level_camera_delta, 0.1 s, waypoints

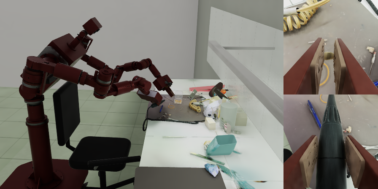R 93 703 1769, 43 70 56, 80 -1 -60, 27. L 207 701 1920, 58 70 -42, -59 0 -81, 8. Camera 807, 0 34 94, 100 0 0

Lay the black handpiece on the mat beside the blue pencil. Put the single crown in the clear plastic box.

R492509509500495501473 L506507514500483500492
